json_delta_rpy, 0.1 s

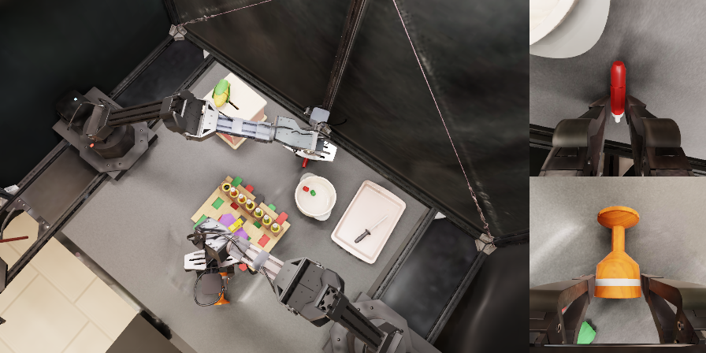R -119 -47 26, -35 -36 -86, -71 70 0, 44. L 333 -26 12, 25 7 -97, -33 94 -2, 13. Camera -63 -174 1107, 22 18 -96, 61 -79 -1

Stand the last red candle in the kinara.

{"right": {"grip": 0.00}, "left": {"grip": 0.00}}
